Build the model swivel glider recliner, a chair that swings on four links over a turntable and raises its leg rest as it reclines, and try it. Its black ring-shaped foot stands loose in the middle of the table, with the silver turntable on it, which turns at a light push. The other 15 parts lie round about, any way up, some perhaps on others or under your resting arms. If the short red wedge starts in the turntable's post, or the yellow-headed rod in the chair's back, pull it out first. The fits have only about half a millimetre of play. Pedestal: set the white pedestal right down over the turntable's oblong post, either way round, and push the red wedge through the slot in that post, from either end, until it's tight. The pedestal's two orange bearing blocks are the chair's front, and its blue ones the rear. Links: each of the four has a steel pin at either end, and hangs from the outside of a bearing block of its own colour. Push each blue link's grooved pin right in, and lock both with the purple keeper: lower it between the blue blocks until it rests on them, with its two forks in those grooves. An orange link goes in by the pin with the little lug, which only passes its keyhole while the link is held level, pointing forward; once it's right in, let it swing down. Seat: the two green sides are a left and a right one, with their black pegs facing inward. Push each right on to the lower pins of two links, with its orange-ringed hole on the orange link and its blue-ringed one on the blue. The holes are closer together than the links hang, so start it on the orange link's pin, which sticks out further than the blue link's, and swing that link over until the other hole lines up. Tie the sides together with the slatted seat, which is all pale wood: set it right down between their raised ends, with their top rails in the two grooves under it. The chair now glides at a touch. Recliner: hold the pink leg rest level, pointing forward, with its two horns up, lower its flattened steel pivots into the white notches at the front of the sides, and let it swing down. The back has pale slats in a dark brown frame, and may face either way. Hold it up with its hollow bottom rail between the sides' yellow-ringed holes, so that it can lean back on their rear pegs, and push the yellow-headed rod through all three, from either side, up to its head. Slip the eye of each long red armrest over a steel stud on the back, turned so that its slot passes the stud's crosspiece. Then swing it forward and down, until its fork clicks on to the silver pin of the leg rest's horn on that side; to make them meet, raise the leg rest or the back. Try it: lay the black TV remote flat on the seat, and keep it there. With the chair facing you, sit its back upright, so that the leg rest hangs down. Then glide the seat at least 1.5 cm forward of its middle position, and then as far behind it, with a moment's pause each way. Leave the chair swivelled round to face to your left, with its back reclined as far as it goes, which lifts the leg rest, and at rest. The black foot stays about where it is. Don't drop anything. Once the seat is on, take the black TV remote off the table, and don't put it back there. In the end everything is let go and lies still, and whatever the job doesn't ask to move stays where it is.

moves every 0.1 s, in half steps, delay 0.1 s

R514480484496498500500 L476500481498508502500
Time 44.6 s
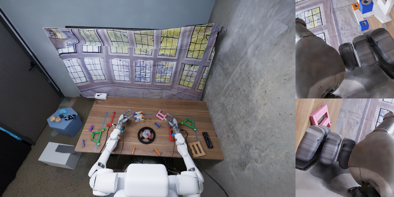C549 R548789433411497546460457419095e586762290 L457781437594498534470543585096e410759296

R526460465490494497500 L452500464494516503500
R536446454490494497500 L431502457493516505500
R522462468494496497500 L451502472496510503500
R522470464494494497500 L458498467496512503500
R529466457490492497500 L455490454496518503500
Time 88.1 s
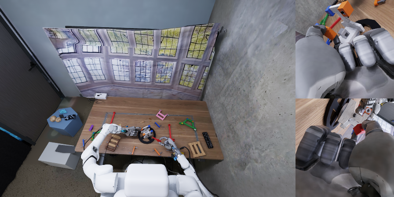C549 R529792368404525514479472406013e601749246 L484795400595479478521598496021e399738320

L510498517502530502490
L510500515500526502490
L509498511500514502490
L507498505
L506500503
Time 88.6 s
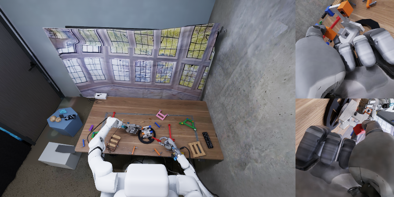C549 R529792368404525514479472406013e601749246 L485795402590479462519598492021e408731334

L506500501
L506500501
L506500501
L506500501
L504500500
L504500500
L504500500
L504500500
L504500500
L504500498
R528494503503494494490 L504500498
R558488505505490489490
R581484510508488485490
R554492506505492491490
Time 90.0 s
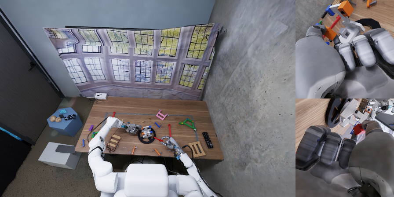C549 R537790368405530509484476404013e605746250 L485795403590479462519598492021e409731334

R548500522508488485490
R548506534511480477490
R543510560515476472490
R524518569517476472490
R501524575515476474490
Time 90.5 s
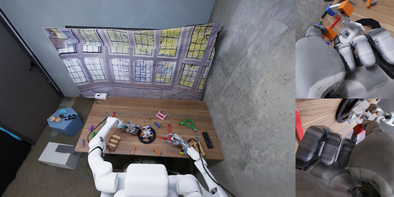C549 R546792375411545498495485401013e609745260 L485795403590479462519598492021e409731334

R493526578513478475490
R489514557510486485490
R478514552509488491490
R464526550507488489490
R455530559508486487490
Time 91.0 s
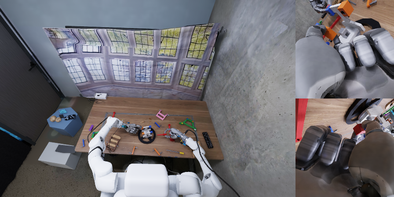C549 R543800390422561489509494401013e605750282 L485795403590479462519598492021e409731334

R469512539505492493490
R465512536505494495490
R460520535505494495490
R453520537505492495490
R464514532503494494490
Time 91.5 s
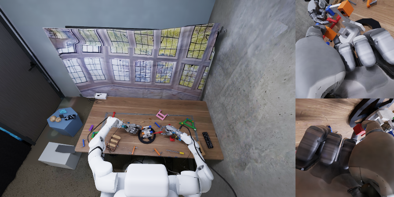C549 R533806399427567486516497401013e598753294 L485795403590480462519598492021e409731334

R477506521
R476502511
R477504505500498500490
R474504501
R477502503
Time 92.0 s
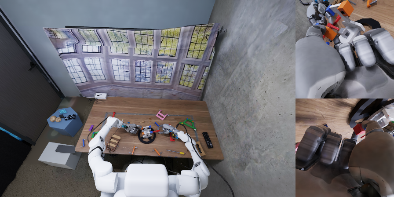C549 R528807402428568485518497402013e594754299 L485795403590480462519598493021e409731334

R482504502502500498490
R482502502
R480500502
R480504500
R486502498
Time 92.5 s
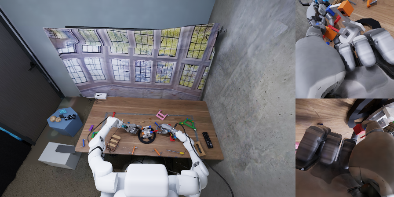C549 R525808402429569486518498402013e593755299 L485795403590480462519598493021e409731334

R494502499
hold
hold
R496500500
R496500500
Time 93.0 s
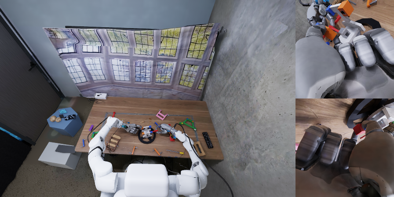C549 R524808402429569486518498402013e593755299 L485795403590480462519598493021e409731334

hold
hold
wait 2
R494500497498498500490 L500502498
R489500495
R488500497
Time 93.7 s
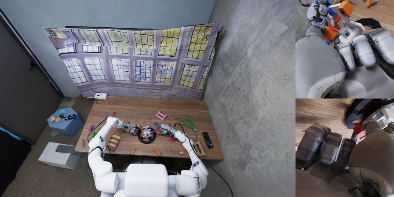C549 R523808402429569485519498402013e593755299 L485795403590480462519598493021e409731334

R490500497498500502490
R495502495
R495502495
R494502497
R494502497
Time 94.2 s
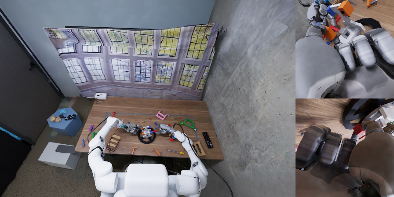C549 R521808401429569484519497402013e592756299 L485795403590480462519598493021e409731334

R490502497
R486502496
R482502496
R486502496
R494502497
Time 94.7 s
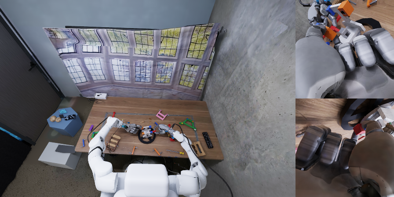C549 R519808401429569484519497402012e592756298 L486795403590480462519598493021e409731334

hold
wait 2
R490500497
R482502496500502500490
R484500496
R486500496
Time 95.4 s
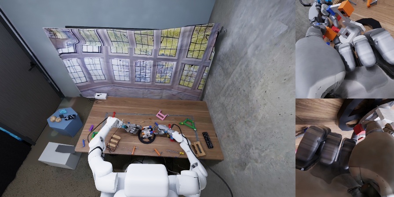C549 R517809400429569484518497402012e591757297 L486795403590480462519598493021e409731334

R486500496502502498490
R482500496
R484500496
R484500496502500500490
R480500496
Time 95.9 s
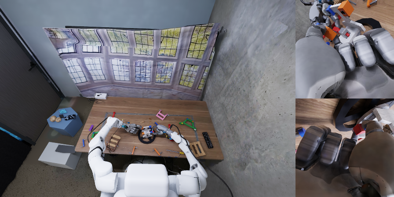C549 R514809400430570487517498401012e591758295 L486795403590479462519598493021e409731334

R483500494
R485500494
R487500494
R487500494
R487498494
R487498494
R487500494
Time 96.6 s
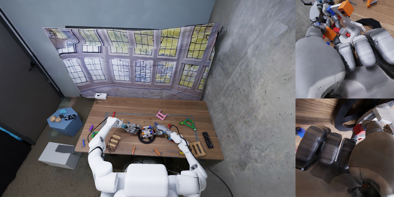C549 R513809400430570487516498401012e591758295 L486795403590479461519598493021e409731334

R489498495
R489498495
R489500495
R489500495
R489498495
R489498495
R489498495
R492500497
R494500497
R494500497
R494500497
R494500497
R494498497
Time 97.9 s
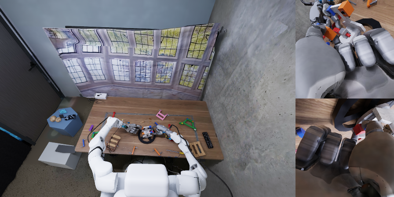C549 R513809400429570487517498401012e591758295 L486795403590479461519598493021e409731334

R494500497
R494500497
R494500497
R496500498
R496500498
R496500498
R496500498
R496500498
R496500498
R496500498
R494500497
R492500497500502500490 L500498500
R491500495
R491498495
R491500495500502500490
R491500495
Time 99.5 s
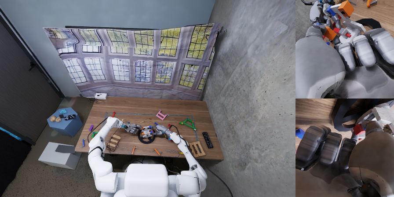C549 R512809400429570488515498401012e590758294 L486795403590479462519598493021e409731334

R491498495
R493498495
R495498495
R495498495
R495498495
R495498495
R495498495
R495498495
R495498495
R495498495
R495498495
R495498495
R495498495
R494498497
R496500498
R496500498500498500514
R496500498500498500512
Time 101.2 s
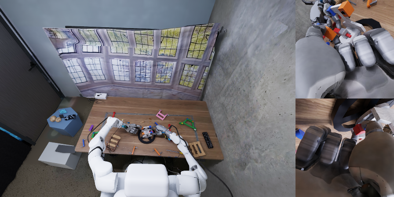C549 R512809400429570488514498401012e590759293 L486794403590479462519598493021e409731334

R496500498500498500510
hold
R504500500
R504500502
R504500502
R504500502
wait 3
R508488503
R514478504
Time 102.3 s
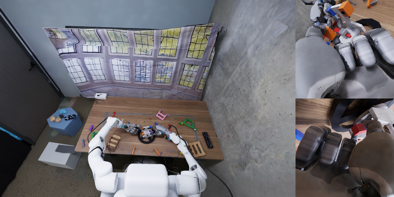C549 R511809399429570487516498401019e591758294 L486794403590479462519598493021e409731334

R520460504
R524454505
R526448505
R528448505
R540464503 L497500492500484500490
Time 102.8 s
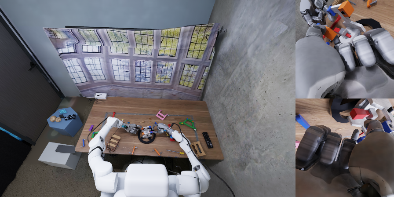C549 R516798400429569487516498401019e595756292 L486794403590479462519598493021e406733330

R552478502 L494500483500466500490
R536492500 L487502474500460498490
R516498502 L485502472500460498490
L487502472500458498490
L489502471500458498490
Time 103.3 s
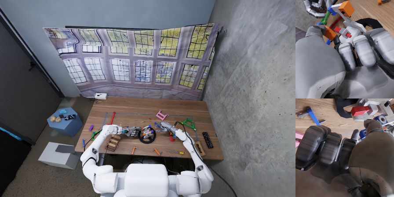C549 R523795401429570488515498401019e599754291 L485794400597480489520598499021e397741313

L491502471498458498490
L493502471498458500490
L495502471500458500490
L497502471500460498490
L499502474498458498490
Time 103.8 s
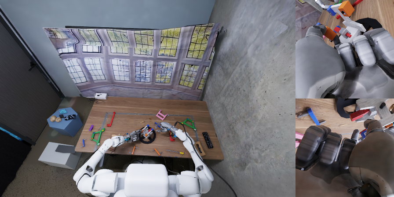C549 R523795400429570488515498401019e599754291 L485794394594480527519598507021e394750284

L503502476498458498490
L505502476498458498490
L507500477498458498490
L509500479498458498490
L512500481500458498490
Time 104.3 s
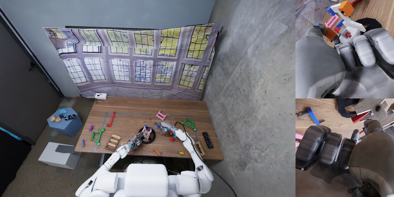C549 R523795400429570488515498401019e599754291 L487794389579480559515598513021e403758265

L509500489500474498490
L509500491498476496490
L507500491498472498490
L509500491498472498490
L511502493498472498490
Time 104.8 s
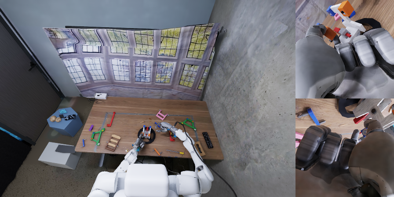C549 R523795400429570488515498401019e599754291 L489794386562480576512598517021e418764256

L511500493500470498490
L511500493500472498490
L506500499500486498490e557504479
Le530500485
hold
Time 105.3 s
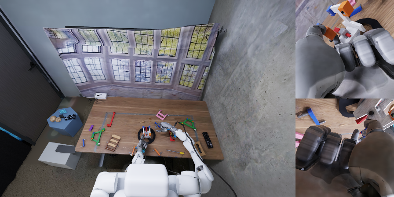C549 R523795400429570488515498401019e599754291 L490794384549479585509598519021e431767251

hold
hold
hold
L500500502500500498519
L500500502500500498519
L500500502500500500515
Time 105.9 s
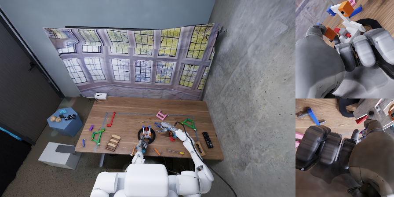C549 R523795400429570488515498401019e599754291 L491795384550479584510598518032e432766250

L493500505
L494500503
L496498503
L496498502
L491498473
L487500442
